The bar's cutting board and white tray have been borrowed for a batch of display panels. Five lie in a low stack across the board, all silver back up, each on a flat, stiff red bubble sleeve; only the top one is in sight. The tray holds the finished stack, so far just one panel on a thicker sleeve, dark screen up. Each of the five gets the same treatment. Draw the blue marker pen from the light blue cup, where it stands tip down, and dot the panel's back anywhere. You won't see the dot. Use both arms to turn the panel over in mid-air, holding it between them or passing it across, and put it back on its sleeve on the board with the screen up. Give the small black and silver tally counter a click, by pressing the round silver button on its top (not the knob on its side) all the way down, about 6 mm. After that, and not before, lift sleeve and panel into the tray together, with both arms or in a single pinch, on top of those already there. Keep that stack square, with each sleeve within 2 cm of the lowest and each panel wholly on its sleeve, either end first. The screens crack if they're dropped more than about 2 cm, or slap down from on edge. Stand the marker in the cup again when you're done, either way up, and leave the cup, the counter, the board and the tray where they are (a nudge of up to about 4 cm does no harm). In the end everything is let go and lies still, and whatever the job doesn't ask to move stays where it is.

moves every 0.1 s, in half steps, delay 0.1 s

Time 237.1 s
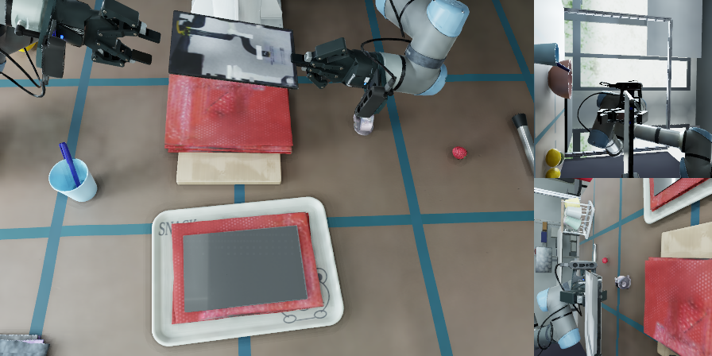C565 R458636382590543503457590499061 L523642384402479498521402501004

R500452498501500468500 L500488500502500508496
R502452498501500466500 L500494500
R504464500501500474500
R512472500501500480500
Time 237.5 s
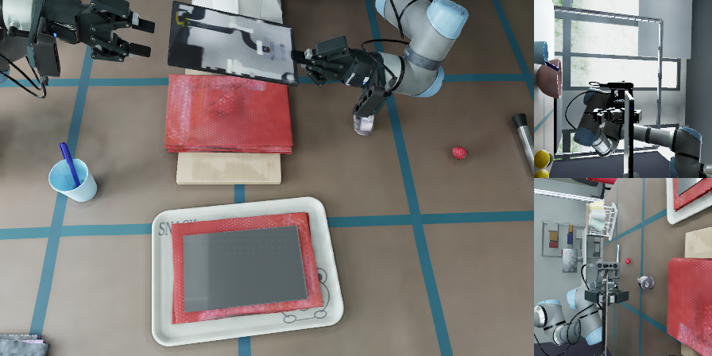C565 R458630382595530503470595499061 L522641385403476498524403501004

R520480501501500486500
R522488501500500490500
R526494501500500494500
R528500501
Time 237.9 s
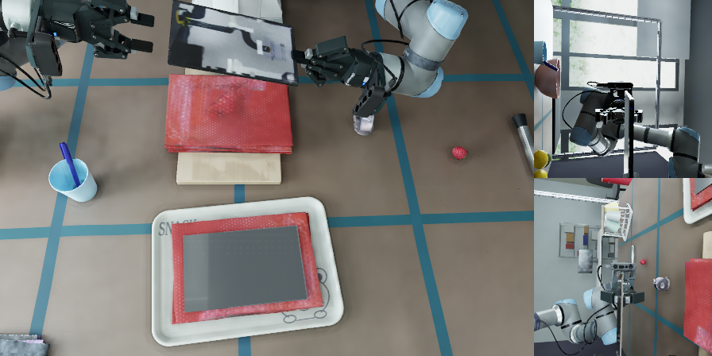C565 R460628382597525503475597499061 L523641384403475498525403501004

R528504501
R524506503
R524508501
R522508501
